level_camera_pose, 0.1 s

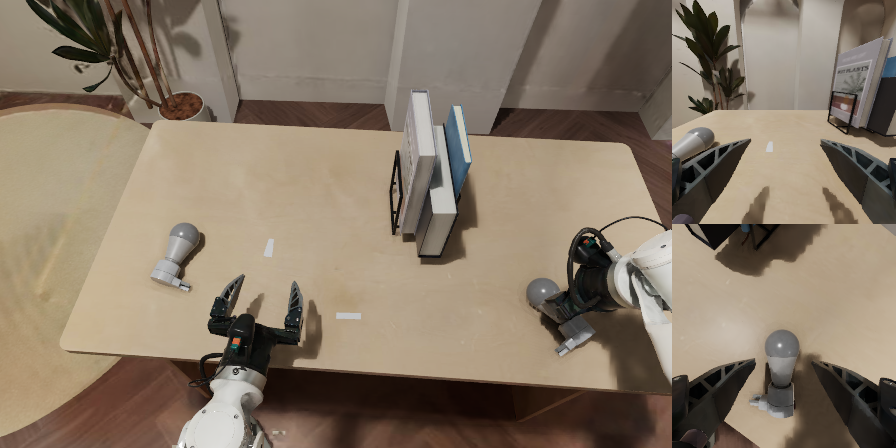R 398 692 325, -8 94 34, 84 -13 53, 75. L -118 679 330, 15 10 98, 99 -2 -15, 84. Camera 770, 0 83 56, 100 0 0
R600673331492594534584487553075 L471670333515510598599498485084

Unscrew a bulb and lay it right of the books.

R599675332494595532583487555074 L471670333515510598599498485066
